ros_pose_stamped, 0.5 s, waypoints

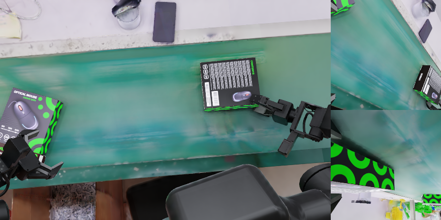R 276 -282 49, 62 67 -41, 27 30 91, 79. L 308 340 172, 27 -65 -71, -92 -39 0, 107. Camera 158 56 1080, 17 -5 -98, -29 -96 0
right_pose: {position: {x: 0.2764, y: -0.2820, z: 0.0493}, orientation: {x: 0.304, y: 0.781, z: 0.507, w: 0.201}}
right_gripper: {position: 0.0793}
left_pose: {position: {x: 0.3078, y: 0.3403, z: 0.1722}, orientation: {x: 0.771, y: -0.513, z: 0.314, w: 0.210}}
left_gripper: {position: 0.1066}

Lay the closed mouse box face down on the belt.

right_pose: {position: {x: 0.2361, y: -0.3253, z: 0.0787}, orientation: {x: 0.302, y: 0.781, z: 0.507, w: 0.202}}
right_gripper: {position: 0.0795}
left_pose: {position: {x: 0.3078, y: 0.3403, z: 0.1721}, orientation: {x: 0.771, y: -0.513, z: 0.314, w: 0.210}}
left_gripper: {position: 0.1064}
